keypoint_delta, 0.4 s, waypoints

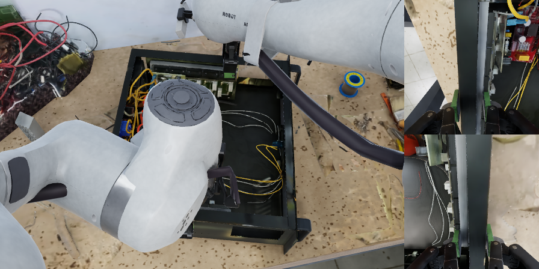R 60 668 553, -1 100 -2, 5 2 100, 37. L -28 654 204, -3 100 -3, 4 3 100, 35. Camera 771, 0 87 49, 100 0 0

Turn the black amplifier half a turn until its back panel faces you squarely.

R482473494501501539496499465 L516474494504498475507502544
